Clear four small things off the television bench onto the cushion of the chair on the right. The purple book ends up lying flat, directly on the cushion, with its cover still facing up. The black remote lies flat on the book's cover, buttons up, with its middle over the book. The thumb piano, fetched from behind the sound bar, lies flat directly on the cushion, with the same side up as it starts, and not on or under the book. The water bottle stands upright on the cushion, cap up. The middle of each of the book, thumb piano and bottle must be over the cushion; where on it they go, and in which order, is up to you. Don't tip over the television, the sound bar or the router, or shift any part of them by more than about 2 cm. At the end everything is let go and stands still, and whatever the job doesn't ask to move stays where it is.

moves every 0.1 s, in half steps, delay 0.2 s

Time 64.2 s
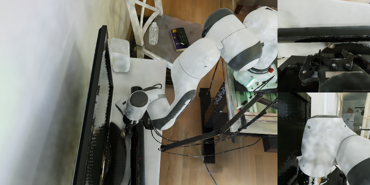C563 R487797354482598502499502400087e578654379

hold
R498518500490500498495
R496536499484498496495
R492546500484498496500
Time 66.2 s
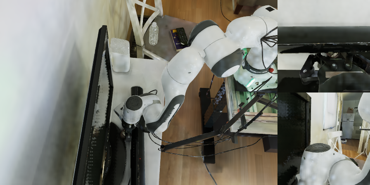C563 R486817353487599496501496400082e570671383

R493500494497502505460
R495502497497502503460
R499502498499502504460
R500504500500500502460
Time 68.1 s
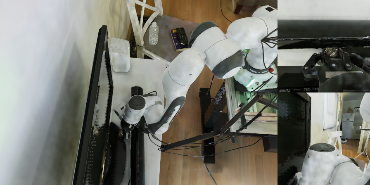C563 R482814351478597494502494400063e571671382

R518392517
R526392519
R530394520503504497490
R528416519505504495490
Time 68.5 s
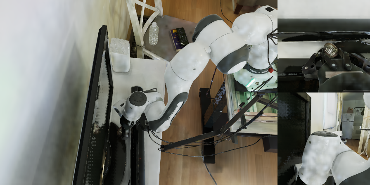C563 R481804351476597493502493400063e573663382

R527440517503504495490
R523460516503504495490
R519472515503504495490
R515474514503504495490
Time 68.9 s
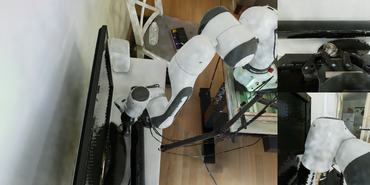C563 R483796352475597493502493400063e576655383

R510474511503504495490
R508474508503504497490
R507478504
R506486501
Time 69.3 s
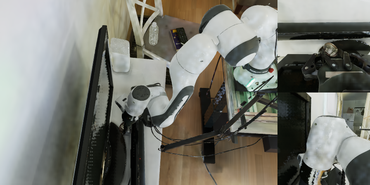C563 R484795353476597494501494400063e577653383

R506496501
R501504502
R498508501
R496508501
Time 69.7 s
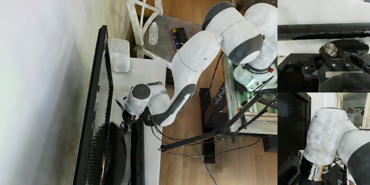C563 R485791353477597495499495400063e578651383

R494506501
R494504499
R494504499
R494504499
R494504499
R494504499
R492504498
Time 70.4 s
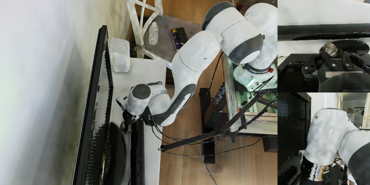C563 R486792354477597495500495400063e578651383

R492504498
R492502498
R494502499
R494500499
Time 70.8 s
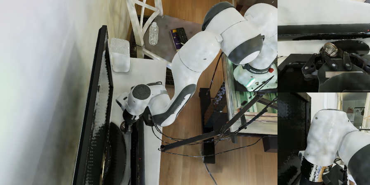C563 R485792354477597495500495400063e578651383

hold
hold
hold
hold
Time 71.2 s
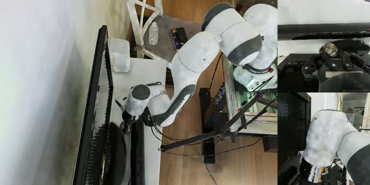C563 R485792354477597495500495400063e578651383

hold
R512496526
R525490549499502498490
R537486575499504498490
R550478589499504496490
R560468591499502496490
R565462586497502495490
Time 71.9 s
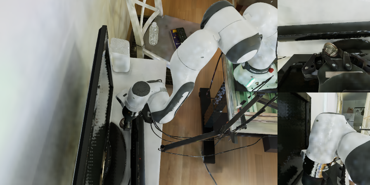C563 R485793361477597496497495400063e577651385

R570458583
R571458581497502497490
R572460584
R573460582497502497490
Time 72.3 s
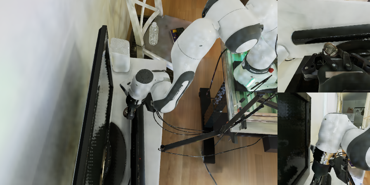C563 R490792375478597497493496400063e578645392

R573462582
R571460581497502497490
R568460583497502497490
R568460583497502497490
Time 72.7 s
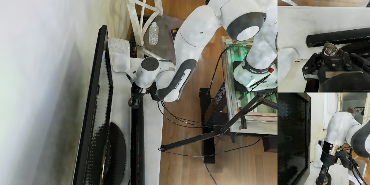C563 R496789388479598498490496401063e580639399

R569462581497502497490
R567462580497502497490
R567462580497502497490
R565462580497502497490
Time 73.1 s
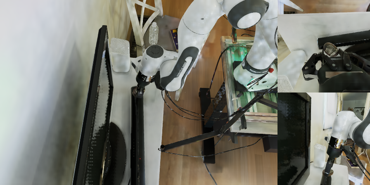C563 R503786401480598498487495401063e582634407

R565462580496502499490
R565462580496502499490
R565464580498504500490
R565466580
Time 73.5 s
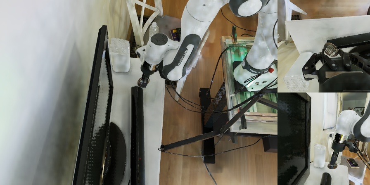C563 R509784415481598498484495401063e585630415

R563470579498504500490
R561474577
R561480579498504500490
R558486580498504500490
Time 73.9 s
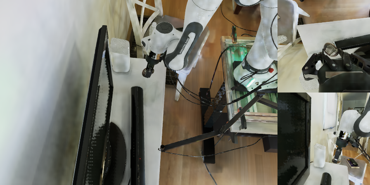C563 R515781428482598498480495402063e589627423

R557494578499504498490
R555500577498504500490
R554508575499508498490
R550516574497512497490
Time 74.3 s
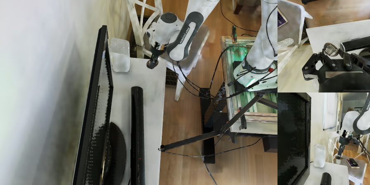C563 R522782442483599499477495403063e592626430

R546526571497514497490
R543536568497514495490
R539548567497514495490
R531554567497514497490
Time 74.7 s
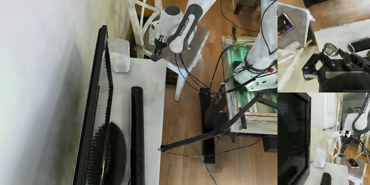C563 R528784455485599499470495405063e593627437

R526562570499516498490
R523568572499516498490
R522572569499514496490
R522574569499514496490
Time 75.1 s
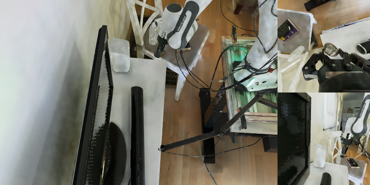C563 R534791465488599499462494408063e591631444

R520574571499514496490
R520574571499514498490
R520572571499514498490
R522572571499516498490
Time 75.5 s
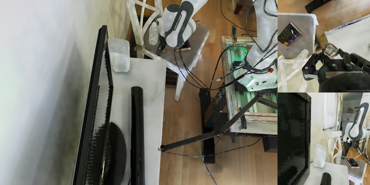C563 R537801475490600499455495411063e588639451

R521574573499516496490
R520574571499516496490
R520574571499514496490
R520574569497514495490
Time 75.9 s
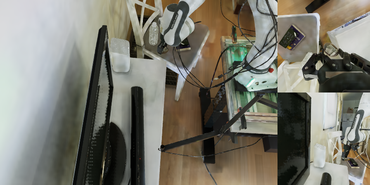C563 R541811486492600500447496415063e586648459

R521574567497516495490
R523574567495516495490
R523574565496516493490
R521574565496516493490
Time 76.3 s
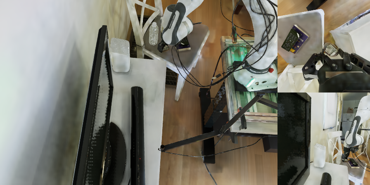C563 R544821496494600501441497420063e585657464

R519572564496518493490
R519574564495518495490
R517574564493520494490
R519574564493520494490
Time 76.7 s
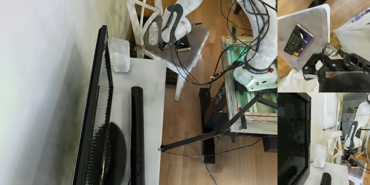C563 R548831507497600501435499424063e585668469

R511556546495516497490
R506552534495512497490
R502550523495512497490
R501538513495510497490
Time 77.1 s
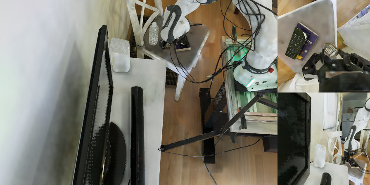C563 R551840516499600501430500429063e586678473

R500538510497508497490
R501536506496506499490
R501526502494504499490
R502526500494504499490
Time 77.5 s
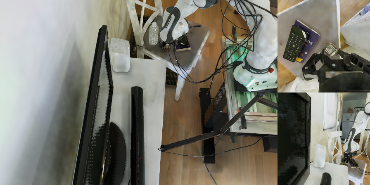C563 R552846519500600501427500431063e586684474

R502524500494504499490
R500524500
R500518498
R501518496
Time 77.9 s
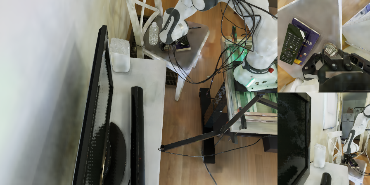C563 R552850520500600500427500432063e586688474

R501518496
R501520494
R501520494
R501514494
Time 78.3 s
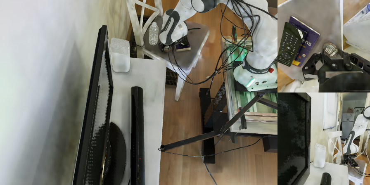C563 R552852520500600500427500432063e586691474

R501508494
R501504496
R501500496
R501500494496502499521
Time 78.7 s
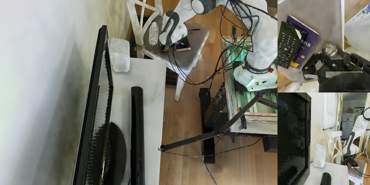C563 R552855520500600500427500432063e586693474

R503500495494502499521
R501500494496502499521
R501498496496500499514
R500498498498498500505
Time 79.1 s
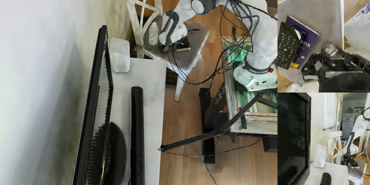C563 R552855520500600499426499433075e586693474

hold
hold
hold
hold
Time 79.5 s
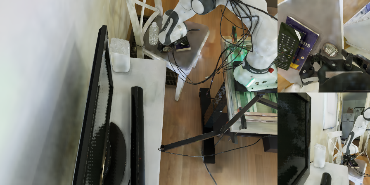C563 R552855519500600498426499433084e586693474

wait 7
R502476500
R502454499
R506412499
R513376497
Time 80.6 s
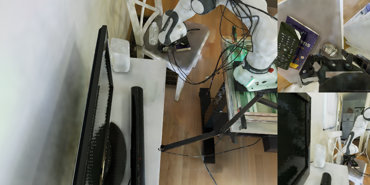C563 R551854519500600498426499432084e586692474

R526350494
R539336491
R549340485
R552352480
